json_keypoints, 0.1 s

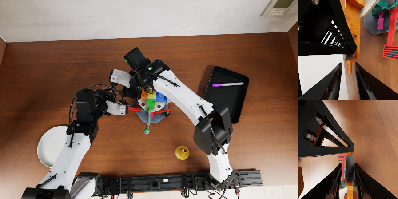R 358 116 168, 5 55 -83, 98 -18 -6, 30. L 360 162 165, 77 -39 -51, -52 10 -85, 31. Camera 30 31 903, 37 -2 -93, -5 -100 0
{"right": {"points": [352.2, 49.6, 267.8, 333.5, 120.7, 169.7, 382.6, 111.5, 166.5]}, "left": {"points": [267.7, 208.3, 226.9, 346.4, 164.6, 143.6, 372.7, 159.3, 186.7]}}

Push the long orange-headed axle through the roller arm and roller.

{"right": {"points": [350.5, 42.9, 275.6, 331.2, 113.3, 177.2, 380.3, 104.1, 173.7]}, "left": {"points": [258.9, 212.3, 228.6, 335.6, 168.7, 143.3, 363.1, 163.3, 186.0]}}
